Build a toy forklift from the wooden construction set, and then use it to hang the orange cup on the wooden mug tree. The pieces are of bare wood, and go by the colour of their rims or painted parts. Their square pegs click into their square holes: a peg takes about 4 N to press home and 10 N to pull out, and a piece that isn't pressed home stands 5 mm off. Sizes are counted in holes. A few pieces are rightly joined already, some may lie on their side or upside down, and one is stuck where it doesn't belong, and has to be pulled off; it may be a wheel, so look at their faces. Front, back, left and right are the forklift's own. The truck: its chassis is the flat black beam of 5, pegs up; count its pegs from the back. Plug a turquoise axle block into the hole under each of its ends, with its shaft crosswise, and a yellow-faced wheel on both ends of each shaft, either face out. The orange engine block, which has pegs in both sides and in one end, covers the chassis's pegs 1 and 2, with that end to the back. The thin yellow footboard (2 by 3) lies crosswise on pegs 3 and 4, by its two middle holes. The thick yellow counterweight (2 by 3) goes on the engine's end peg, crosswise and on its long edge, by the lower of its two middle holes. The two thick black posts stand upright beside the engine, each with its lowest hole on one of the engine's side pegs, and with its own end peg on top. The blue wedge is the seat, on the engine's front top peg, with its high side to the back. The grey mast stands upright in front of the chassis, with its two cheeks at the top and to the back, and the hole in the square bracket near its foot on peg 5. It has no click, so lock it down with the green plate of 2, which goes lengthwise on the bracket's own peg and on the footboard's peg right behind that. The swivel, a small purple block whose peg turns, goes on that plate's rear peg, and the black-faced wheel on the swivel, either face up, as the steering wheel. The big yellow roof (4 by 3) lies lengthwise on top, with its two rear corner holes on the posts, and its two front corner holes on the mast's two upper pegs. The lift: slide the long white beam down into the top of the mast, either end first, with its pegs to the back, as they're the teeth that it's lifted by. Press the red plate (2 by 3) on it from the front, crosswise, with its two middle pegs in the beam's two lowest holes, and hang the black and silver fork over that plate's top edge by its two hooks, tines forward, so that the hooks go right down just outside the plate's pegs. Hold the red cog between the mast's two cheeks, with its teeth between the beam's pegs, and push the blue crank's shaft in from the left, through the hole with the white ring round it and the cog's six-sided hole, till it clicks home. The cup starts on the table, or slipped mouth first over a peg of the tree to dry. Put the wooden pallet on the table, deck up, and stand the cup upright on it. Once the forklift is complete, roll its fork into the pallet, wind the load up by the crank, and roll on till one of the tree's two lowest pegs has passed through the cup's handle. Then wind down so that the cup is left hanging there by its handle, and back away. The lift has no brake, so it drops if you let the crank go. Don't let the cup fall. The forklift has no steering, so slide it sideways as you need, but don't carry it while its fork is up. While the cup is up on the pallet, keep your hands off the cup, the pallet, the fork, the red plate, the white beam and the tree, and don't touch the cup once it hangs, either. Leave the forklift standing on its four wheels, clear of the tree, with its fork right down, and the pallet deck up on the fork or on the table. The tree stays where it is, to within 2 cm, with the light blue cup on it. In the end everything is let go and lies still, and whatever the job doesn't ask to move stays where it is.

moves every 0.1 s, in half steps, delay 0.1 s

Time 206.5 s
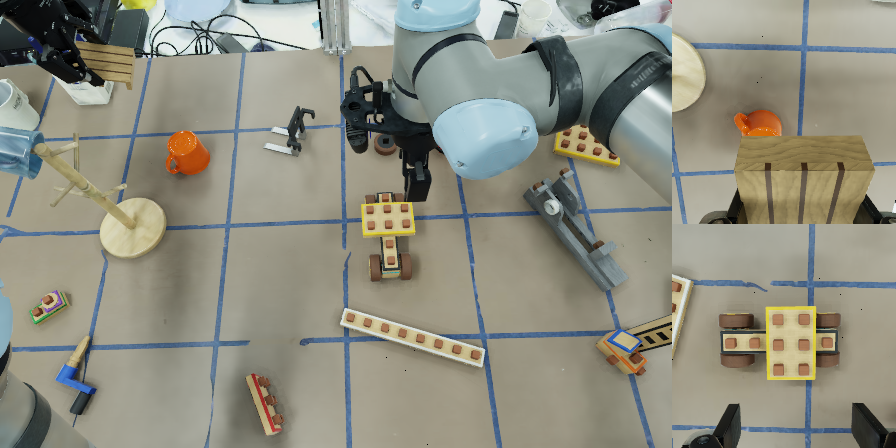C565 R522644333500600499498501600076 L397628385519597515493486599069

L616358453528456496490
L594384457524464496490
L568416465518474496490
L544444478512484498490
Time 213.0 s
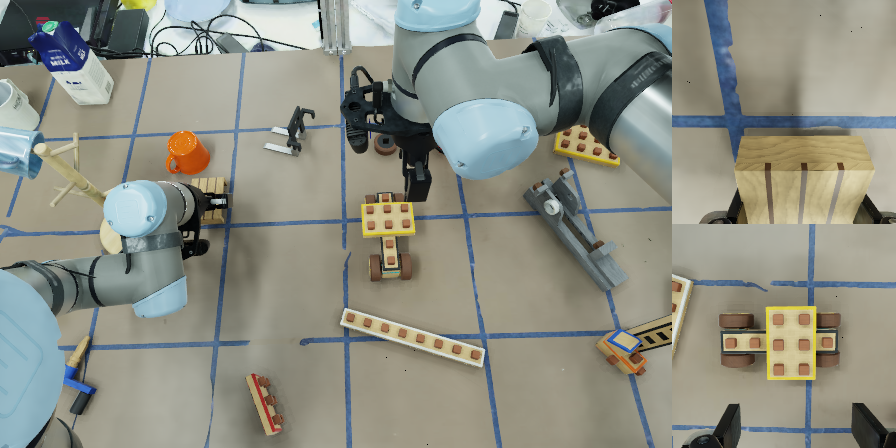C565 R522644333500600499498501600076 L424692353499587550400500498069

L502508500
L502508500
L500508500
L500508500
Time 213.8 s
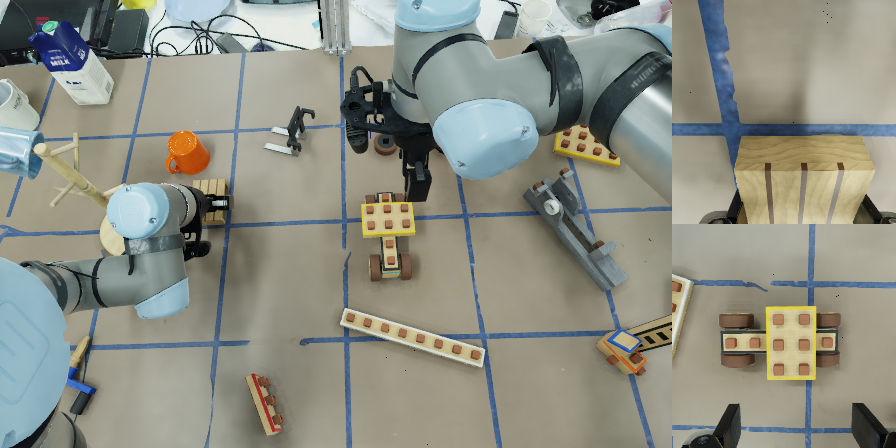C565 R522644333500600499498501600076 L424694353499587550400500498069

L502508500
L502508500
L502506498
L500500500
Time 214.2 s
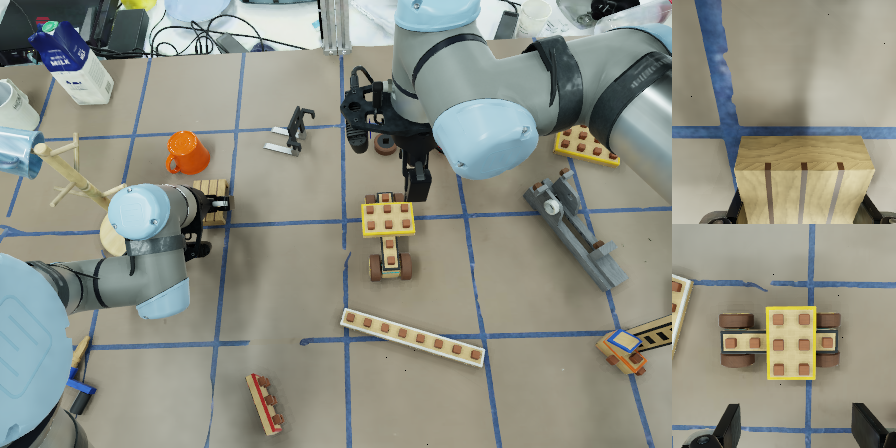C565 R522644333500600499498501600076 L424694354499587550400500498069

hold
L500498500
L500496500
L500494500
L500492500
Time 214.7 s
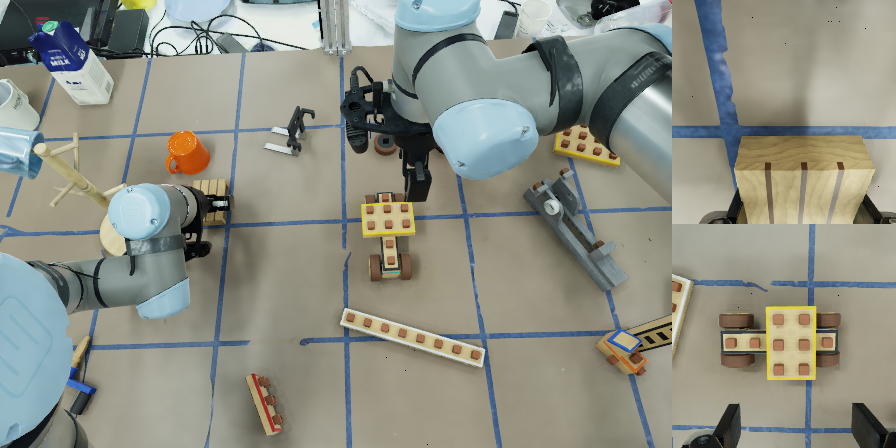C565 R522644333500600499498501600076 L424694354499587550400500498069

L500490502
L500492502
L500492504
L500492504
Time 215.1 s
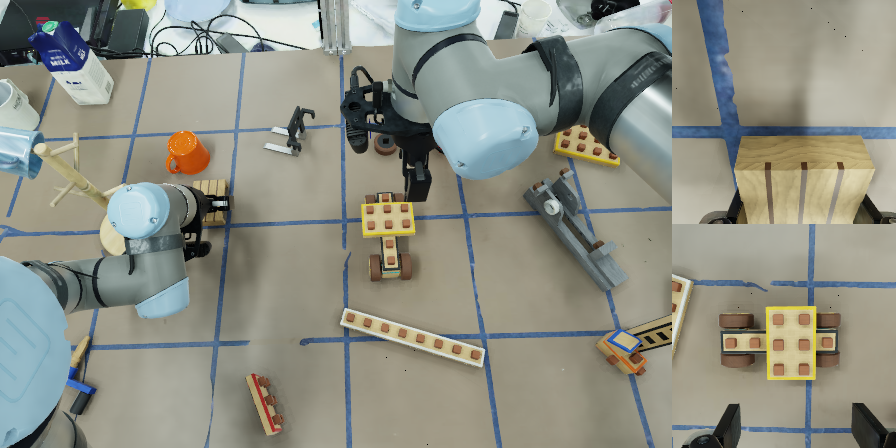C565 R522644333500600499498501600076 L424694353499587549400500498069

L500494504
L500494502
L500496502
hold
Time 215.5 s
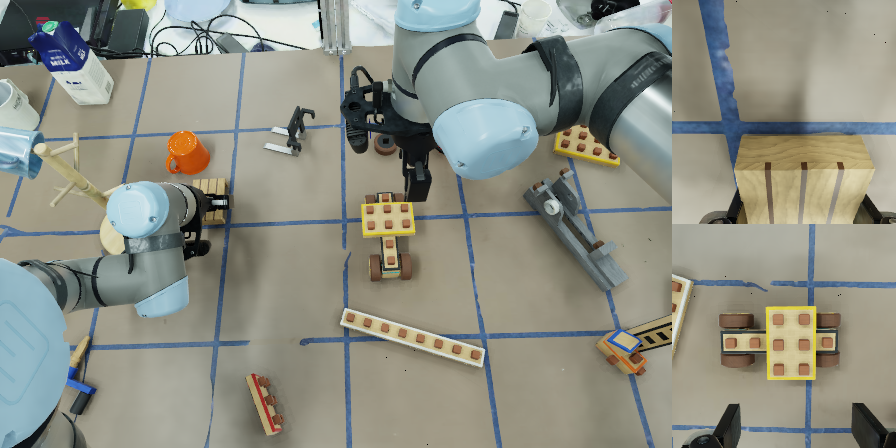C565 R522644333500600499498501600076 L424693354499587549400500498069

hold
hold
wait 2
L500502500500500500514
L500502500500500500512
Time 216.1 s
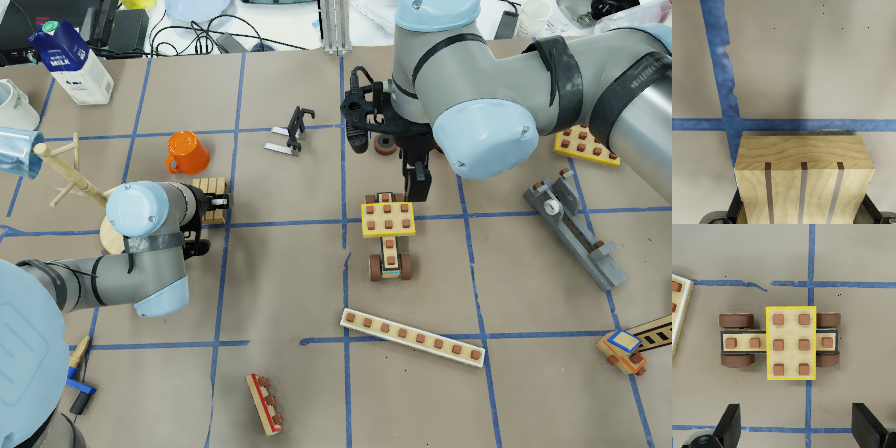C565 R522644333500600499498501600076 L424693354499587550400500498069

L500502500500500500512
L500502500500500500512
L500502498500500500512
hold
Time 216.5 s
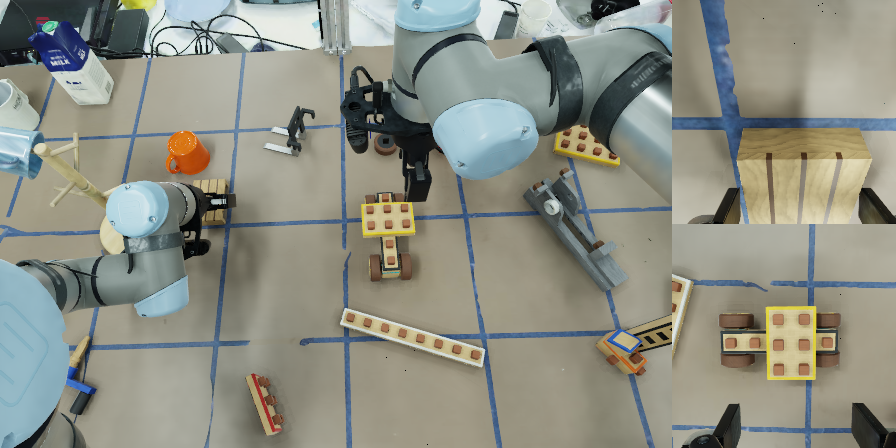C565 R522644333500600499498501600076 L424693354499587550400500498080

hold
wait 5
L500474486
L500446472
L500446474
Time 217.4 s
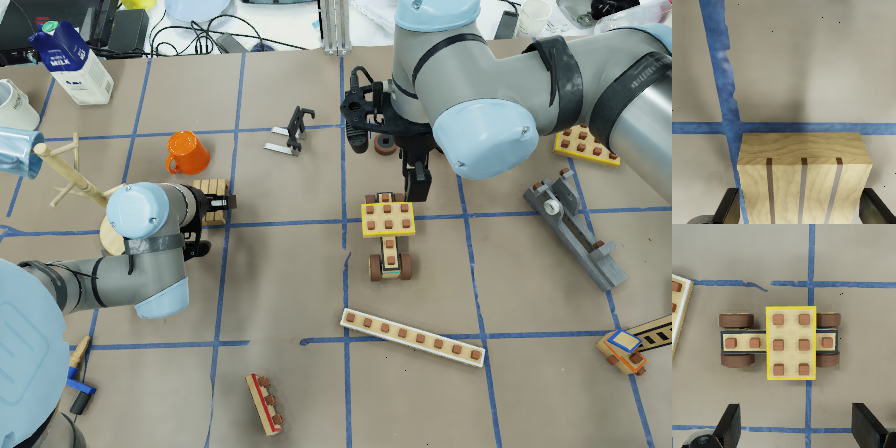C565 R522644333500600499498501600076 L424693353499587550400500498081

L500456480
L500472488
L500484494
L500490498
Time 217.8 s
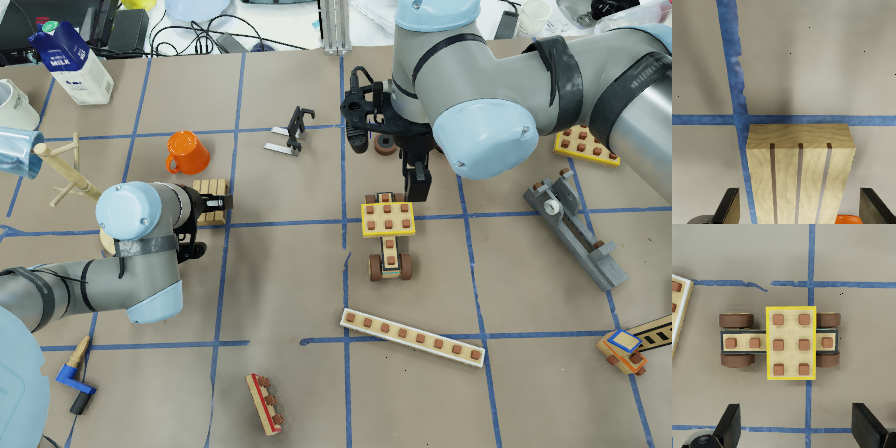C565 R522644333500600499498501600076 L424688350499587550400500498081

L500494500
L500496500
hold
hold
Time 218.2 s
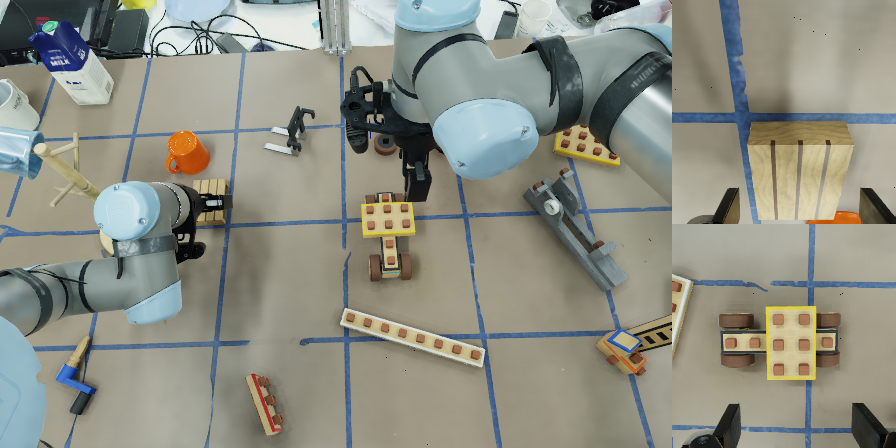C565 R522644333500600499498501600076 L425687350499587550400500498081

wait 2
R488502508500500502500
R458506536502502508500
R411514577504502518500
R353528622506504530500
R296542662506504542500
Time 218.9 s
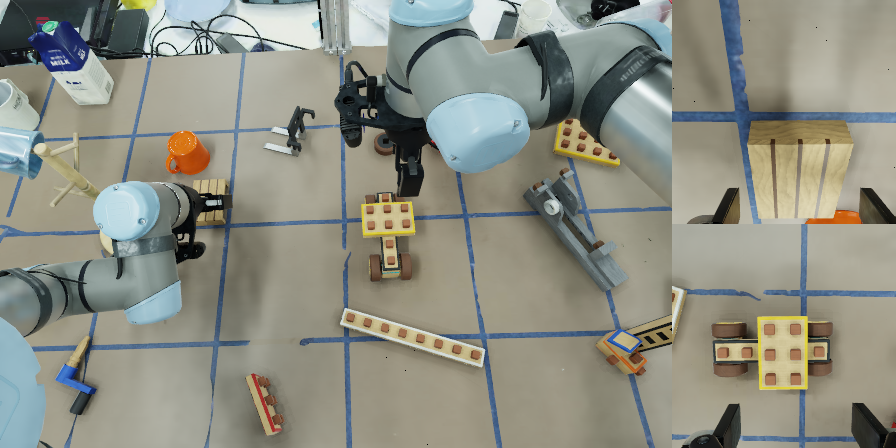C565 R517645337497600499499501600076 L424687350499587550400500498081

R325538636506502536500
R288552652504502544500
R254566659505500550500
R295558626502500542500
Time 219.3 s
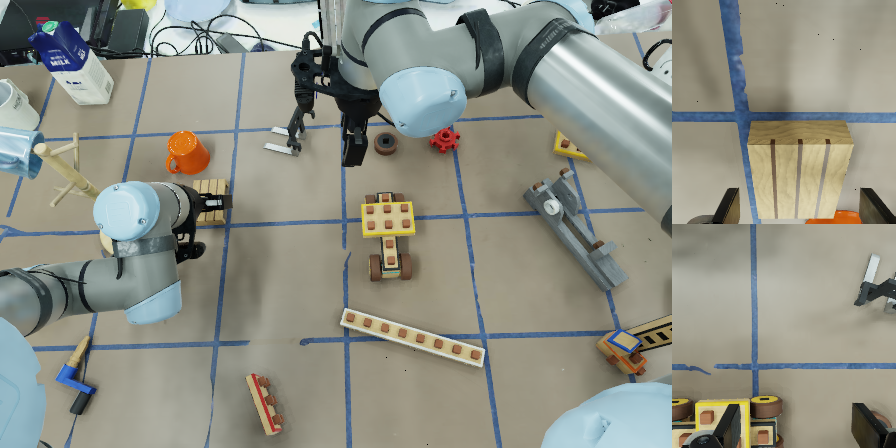C565 R495649355480598502500498600076 L424687350499587550400500498081

R261574630503498550500
R321558590500498536500
R287576592498496544500
R261592586497494550500
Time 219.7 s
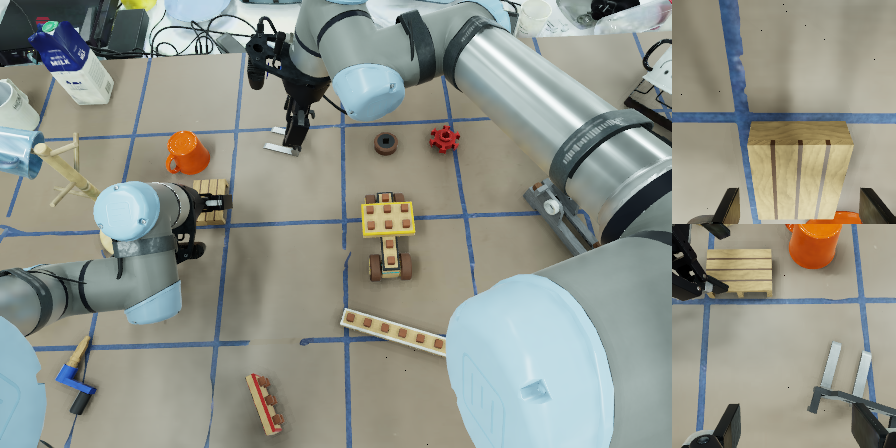C565 R468657371462592503500496600076 L425687350499587550400500498081

R303578566496496542500
R289590554496494546500
R292594534494492544500
R296598520494490544500
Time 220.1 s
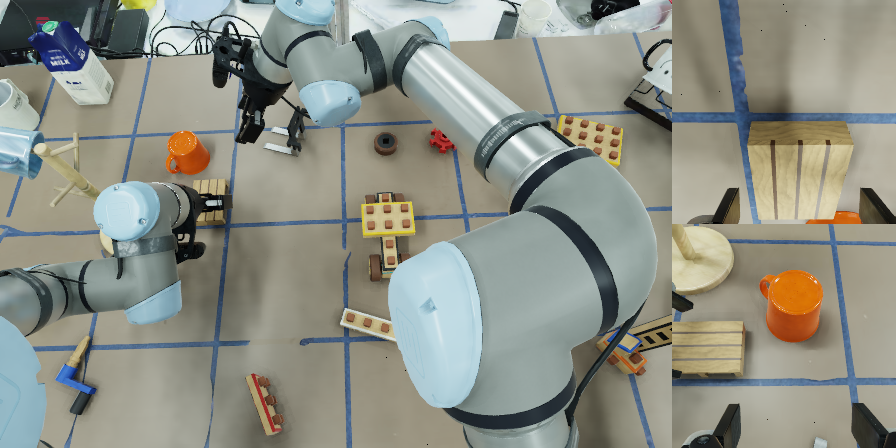C565 R443667380445584502499498600076 L425687350499587550400500498081

R318590506494490540500
R362574497494492532500
R410550493496494522500
R448532495496496512500
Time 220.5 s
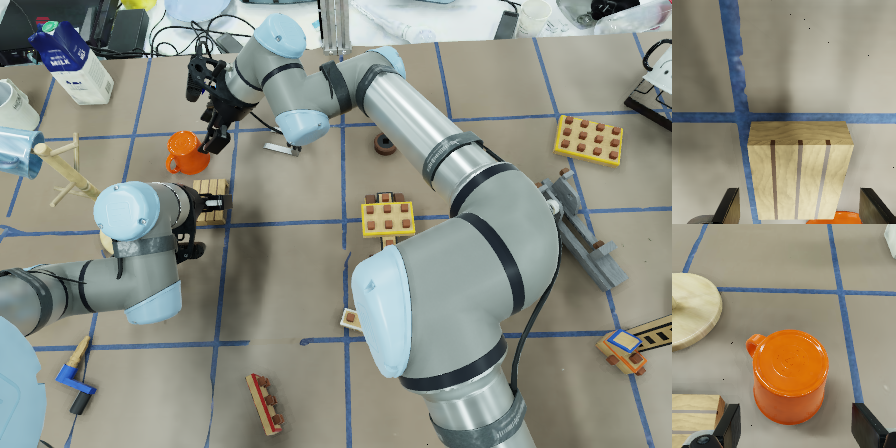C565 R421677382432574498496499600076 L425687350499587550400500498081

R472518496498498506500
R486510496
R492506496
R496504498
